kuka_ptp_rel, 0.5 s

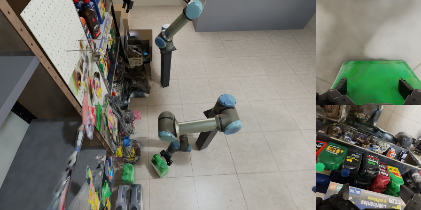R joints 45 -127 110 -95 -69 -42, 376 -530 438, 49 1 -87, -2 100 0, 88. L joints 68 16 101 -225 -78 -31, 452 493 -498, 36 7 -93, -20 98 0, 87. Camera 688 907 1128, -22 -53 -82, -92 39 0

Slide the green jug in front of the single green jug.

R: GRIP(87.6)
L: PTP_REL {A1 6.12, A2 -1.41, A3 -3.42, A4 2.95, A5 -5.14, A6 13.94}
L: GRIP(87.6)
